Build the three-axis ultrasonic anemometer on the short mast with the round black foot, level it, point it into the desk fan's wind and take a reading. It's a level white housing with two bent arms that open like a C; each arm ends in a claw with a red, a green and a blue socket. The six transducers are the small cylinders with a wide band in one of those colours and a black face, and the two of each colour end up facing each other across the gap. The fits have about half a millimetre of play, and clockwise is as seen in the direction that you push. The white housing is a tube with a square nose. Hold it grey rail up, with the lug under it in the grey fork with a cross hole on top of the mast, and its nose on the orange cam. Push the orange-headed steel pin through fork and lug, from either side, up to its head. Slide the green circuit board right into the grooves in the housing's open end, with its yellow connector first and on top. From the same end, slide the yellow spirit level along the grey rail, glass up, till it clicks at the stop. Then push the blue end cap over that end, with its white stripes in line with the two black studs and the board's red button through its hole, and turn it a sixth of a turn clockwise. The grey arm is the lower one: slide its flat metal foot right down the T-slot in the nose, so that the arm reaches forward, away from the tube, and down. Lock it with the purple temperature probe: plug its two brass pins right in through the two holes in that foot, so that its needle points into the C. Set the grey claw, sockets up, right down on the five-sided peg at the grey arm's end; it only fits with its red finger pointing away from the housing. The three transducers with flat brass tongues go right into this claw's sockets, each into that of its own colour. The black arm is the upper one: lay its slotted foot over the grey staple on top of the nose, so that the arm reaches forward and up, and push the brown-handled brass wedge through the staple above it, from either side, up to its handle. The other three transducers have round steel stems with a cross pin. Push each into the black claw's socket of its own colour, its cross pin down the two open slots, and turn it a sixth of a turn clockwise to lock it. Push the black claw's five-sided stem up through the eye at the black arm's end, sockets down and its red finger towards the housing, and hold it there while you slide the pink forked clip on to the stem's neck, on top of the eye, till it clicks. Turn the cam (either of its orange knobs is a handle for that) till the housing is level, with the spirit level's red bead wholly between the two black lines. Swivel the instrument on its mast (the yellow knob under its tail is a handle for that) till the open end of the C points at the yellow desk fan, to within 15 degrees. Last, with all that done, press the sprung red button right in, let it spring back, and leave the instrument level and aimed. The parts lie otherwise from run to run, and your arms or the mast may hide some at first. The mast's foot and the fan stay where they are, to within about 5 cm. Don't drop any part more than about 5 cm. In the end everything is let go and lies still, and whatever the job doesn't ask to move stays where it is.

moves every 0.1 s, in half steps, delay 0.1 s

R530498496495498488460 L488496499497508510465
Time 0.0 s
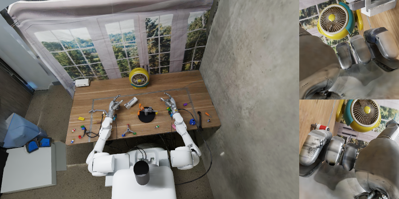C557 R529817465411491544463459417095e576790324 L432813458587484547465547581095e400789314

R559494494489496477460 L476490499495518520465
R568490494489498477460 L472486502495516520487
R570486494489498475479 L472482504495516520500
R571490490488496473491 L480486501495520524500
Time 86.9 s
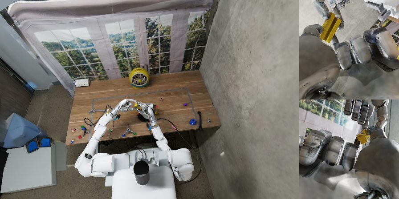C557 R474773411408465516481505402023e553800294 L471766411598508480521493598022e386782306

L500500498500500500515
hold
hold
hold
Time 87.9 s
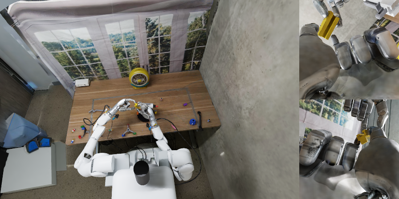C557 R474773411408465516481505402023e553800294 L468766411598508480521493598034e385781306

L482498505
L484498505
L484496505
L484496505
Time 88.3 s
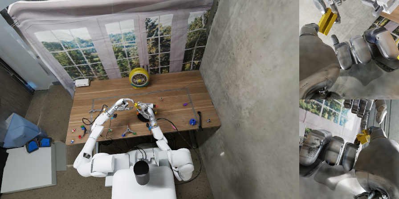C557 R474773411408465516481505402023e553800294 L464766412598508480521493598034e384781306

L484496503
L490498503
L496500502
hold
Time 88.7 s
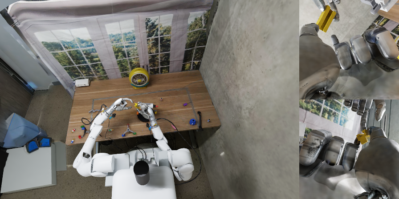C557 R474773411408465516481505402023e554800294 L462766413598508480521493598034e384780306

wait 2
R518482507499496484490
R537462516498492470490
R555452519500494466490 L517518485
R553460515500496468490 L536536470
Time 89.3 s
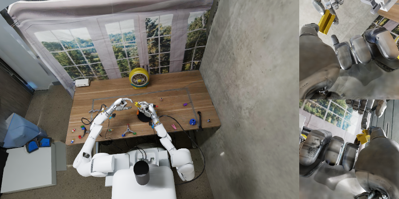C557 R477769413404477513486505401023e562799294 L462766413598509480521493598034e384780306

R541474511500496474490 L542544463
R543478513500496474490 L542546461
R545482515498498472490 L542546461
R545480517500498472490 L540544462
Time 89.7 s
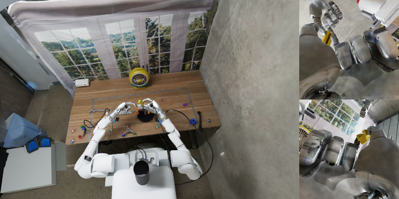C557 R485765415401496509490505401023e574794296 L469774406598510480521492598034e386783302

R549484517500498468490 L523524477
R559490522498498462490 L509508491
R565494524498498460490
R567500526498500460490
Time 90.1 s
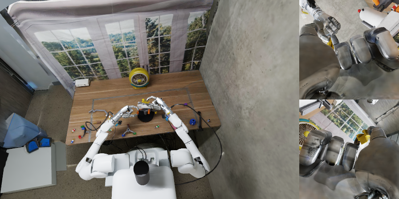C557 R494765418402519506494504400023e586788300 L473778403597509480521493598034e388785299

R565514526496502460490
R563522526496504460490
R557534525496504460490
R552542527496504460490
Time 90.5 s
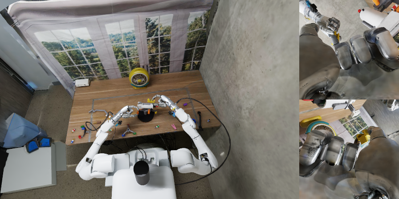C557 R506770422411545505495501400023e597779305 L473778402598509480521493598034e388785299

R533528518498504474490
R529532520497506478490
R529548520498506474490
R525550516497504476490
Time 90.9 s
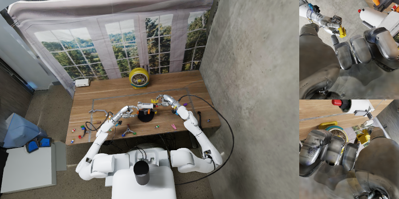C557 R513777426422562507491500400023e602772309 L474778402598509480521493598034e388785299

R515554513495504478490
R511556513495504480490
R507550510497504484490
R505540510499504488490
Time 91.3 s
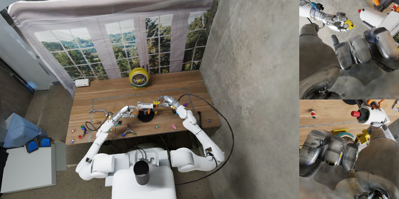C557 R517787429432573508488499401023e604768312 L474778402598509480521493598034e388785299

R506532508499504490490
R504520504498502492490
R494510504
R484502503
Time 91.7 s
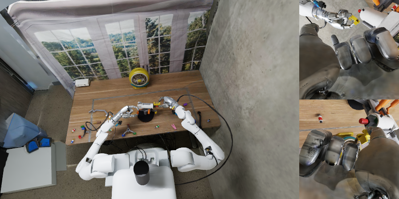C557 R518793430437577508485498401023e604768314 L474778402598509480521493598034e388785299

R480502501
R480500503
R482500503
R482500503
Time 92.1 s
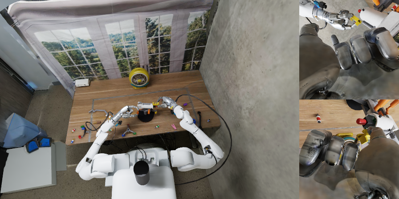C557 R515794431437577508485498401023e603768316 L474778402598509480521493598034e388785299

R486500501
R492500500
hold
hold
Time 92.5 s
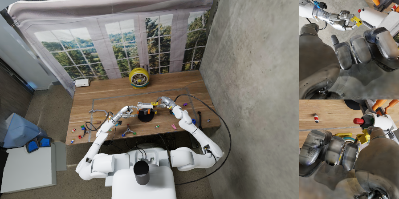C557 R513794431437577508486498401023e603769317 L474778402598509480521493598034e388785299

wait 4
R496504500504498500490
R492508500508498498490
R492512498
R492510496
R494504498
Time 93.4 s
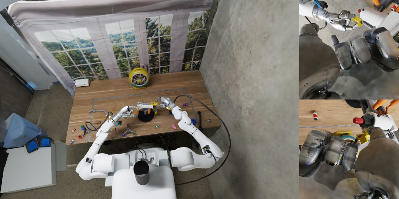C557 R512794431438577510486502401023e602769316 L474778402598509480521493598034e388785299

hold
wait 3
R498500500
R494500500
R494500500
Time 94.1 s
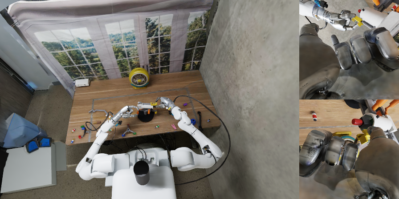C557 R511795431437577510486502401023e602770317 L474778402598509480521493598034e388785299

R494500500
R496500502
R496500500
R496500500
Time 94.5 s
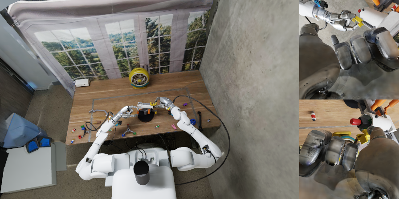C557 R510795431437577510486502401023e602770317 L474778402598509480521493598034e388785299

R496502500
R496500502
R496500502
R492500502
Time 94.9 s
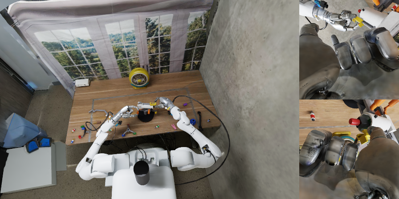C557 R510795431437577510486502401023e601770318 L474778402598509480521493598034e388785299

R486502501
R486502501
R484502499
R486502501
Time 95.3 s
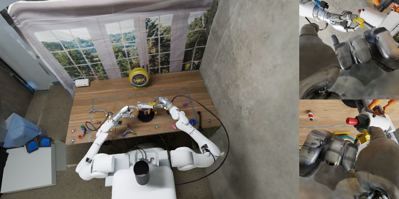C557 R507795431437577510486502401023e600771319 L474778402598509480521493598034e388785299

R486502501
R486502501
R484502501
R486502501
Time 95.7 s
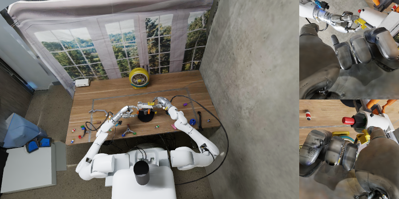C557 R505795432438577510486502401023e599772321 L474778402598509480521493598034e388785299

R486502501
R486502501
R486502501
R484502501
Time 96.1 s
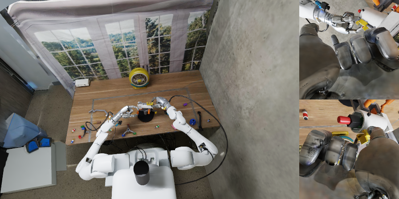C557 R502795432438577510486502401023e598773322 L474778402598509480521493598034e388785299

R484502501
R486502499
R486502499
R484502501
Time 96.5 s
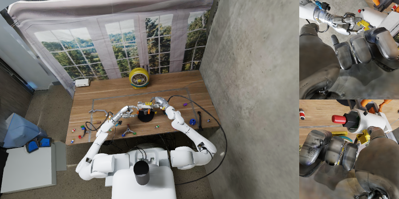C557 R500796432437577510486502401023e596774324 L474778402598509480521493598034e388785299

R484502501
R484502501
R486502501
R486502501
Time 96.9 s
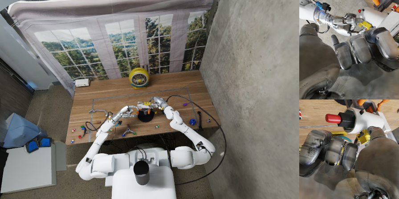C557 R497796433438577510486502401023e595775326 L474778402598509480521493598034e388785299

R492502502
R494502500
R496500500
R496502500
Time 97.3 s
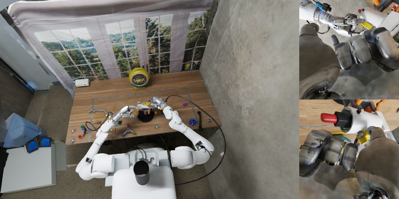C557 R495796433437577510486502401023e594776327 L474778402598509480521493598034e388785299

R496502500
R496502500
R496502502
hold
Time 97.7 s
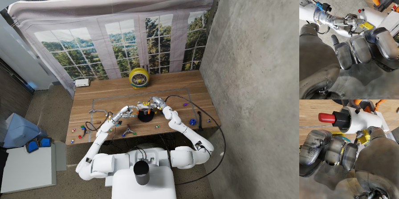C557 R494796433437577510487502401023e593776327 L474778402598509480521493598034e388785299

R496502502
R496502500
R494502498
R500500500
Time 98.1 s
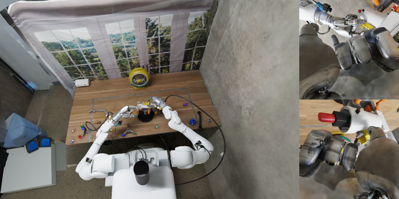C557 R494796433438577511486503401023e593776327 L474778402598509480521493598034e388785299

hold
R500500498
R502498498
hold
R502498498500500500514
R502498498500500500511
R502498498500500500510
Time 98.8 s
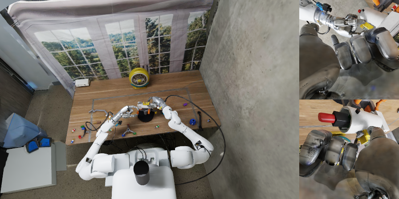C557 R494796433438577511486502401025e593776327 L474778402598509480521493598034e388785299

hold
hold
hold
R510490499
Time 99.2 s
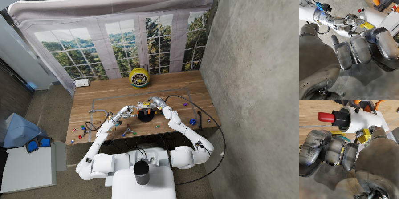C557 R494796433438577511486502401028e593776327 L474778402598509480521493598034e388785299

R518478497
R528466498
R534460498
R554470497500502496520
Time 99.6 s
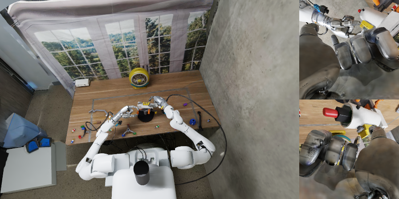C557 R498792432437577510487502401028e596774326 L474778402598509480521493598034e388785299

R570484494498504492520
R581492493499504490511
R554496495500504494500
R554498495498504494500
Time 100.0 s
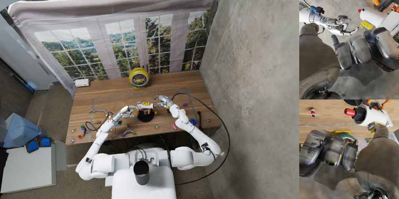C557 R510788431441580510485502401047e602768321 L474778402598509480521493598034e388785299

R563498490496502492500
R579494493499504490500
R558498498500504492500
R557502493498504492500
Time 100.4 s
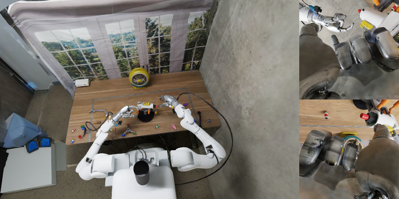C557 R521787429445583510483501401047e606764315 L474778402598509480521493598034e388785299

R565504490496504492500
R579502491497506490500
R557502493496504494500
R555504493496504492500
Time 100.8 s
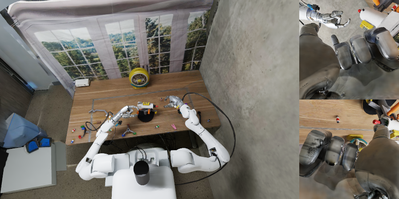C557 R533787427450586510481500402047e609760309 L474778402598509480521493598034e388785299

R565506492497504490500
R579506491497504488500
R557504493498504492500
R557508493498504492500
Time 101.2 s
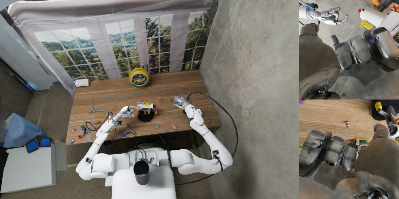C557 R545788426456589509479500402047e611757304 L474778402598509480521493598034e388785299

R563512488497504490500
R579514489497506488500
R553510491498504492500
R553514491496506492500
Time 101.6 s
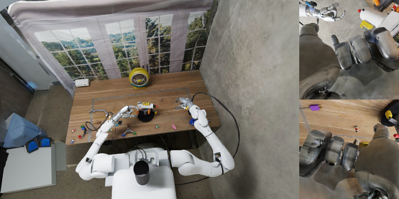C557 R556790424463592508477500403047e611756299 L474778402598509480521493598034e388785299

R561520488495506490500
R575522487495506488500
R551516489496504492500
R551520489496504492500
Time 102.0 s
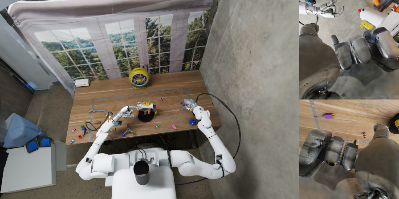C557 R567793422469595507474499403047e612755295 L474778402598509480521493598034e388785299

R557528487497504488500
R571536484495508486500
R547526487496506492500
R543530487496504492500
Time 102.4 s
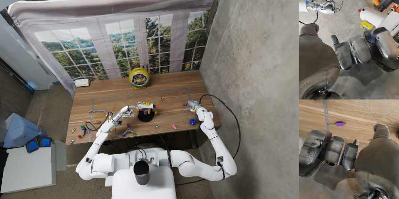C557 R578798419477597505471499404047e612755292 L474778402598509480521493598034e388785299

R551540485497504488500
R561548484495506486500
R541534486496506492500
R535536486497504490500
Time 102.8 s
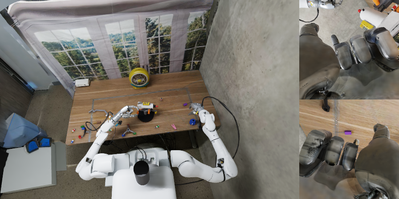C557 R587805417485599503469498405047e612754289 L474778402598509480521493598034e388785299

R543546485497504488500
R549560481495506486500
R529548484494504492500
R521548483494504494500
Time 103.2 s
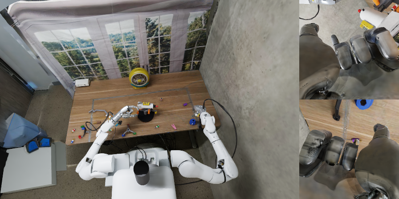C557 R596812415494600503465500406047e612754287 L474778402598509480521493598034e388785299

R523546485496504492500
R523550483494504492500
R515544485494502494500
R513536489496502496500
